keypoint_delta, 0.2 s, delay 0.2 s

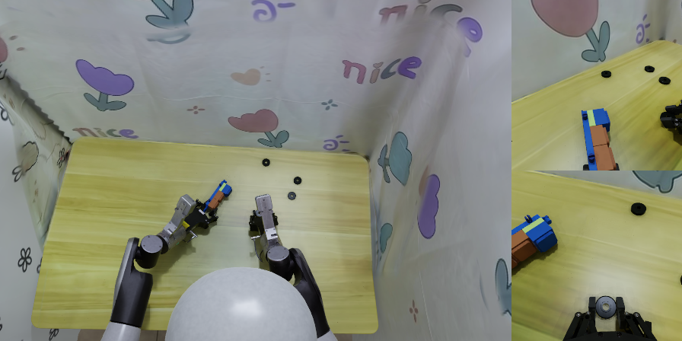R 31 1234 370, -18 64 75, 97 0 24, 25. L -130 1228 387, 57 50 65, 75 0 -66, 28. Camera 1248, 1 92 39, 100 -1 0

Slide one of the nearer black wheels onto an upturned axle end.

R503472504495499496472499497 L500500500490500509509500492
